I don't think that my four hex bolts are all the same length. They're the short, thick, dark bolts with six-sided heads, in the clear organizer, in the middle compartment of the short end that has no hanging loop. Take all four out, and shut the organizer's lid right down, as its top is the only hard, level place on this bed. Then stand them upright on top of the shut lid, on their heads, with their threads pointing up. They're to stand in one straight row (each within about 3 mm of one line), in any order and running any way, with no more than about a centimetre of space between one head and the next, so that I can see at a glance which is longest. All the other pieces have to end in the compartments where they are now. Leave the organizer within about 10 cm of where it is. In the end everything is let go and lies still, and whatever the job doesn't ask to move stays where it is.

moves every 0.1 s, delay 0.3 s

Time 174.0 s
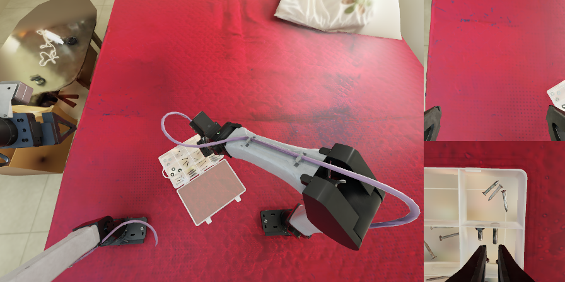C570 R495648300482595526584502554010 L399585289498589546600500506090

R500516501498501497500
R500511500498501498500
R501508500
R501505500
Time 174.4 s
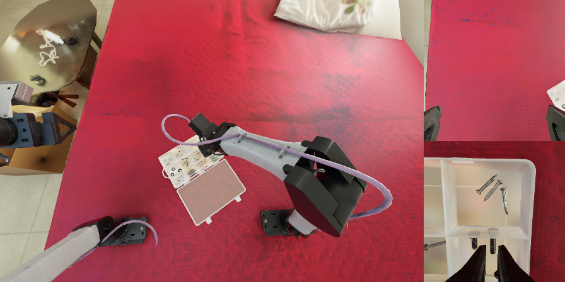C570 R495655300486597522584500554010 L399585289498589546600500506090

R502504499
R502504499
R502504499
R502504499
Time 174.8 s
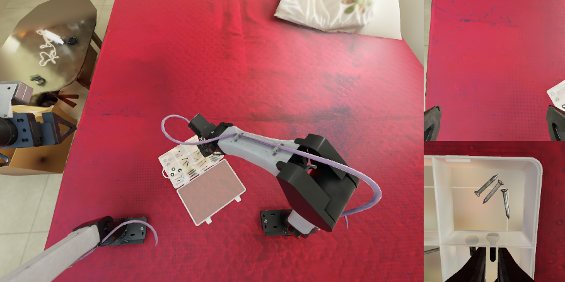C570 R495656300486597522584500554010 L399585289498589546600500506090

R502504499
R502503499
R502503499
R502503499
R502503499
R502503499
R502503499
R502503499
R502503499499500499490
R502503499499500499490
R503503499
R503503499
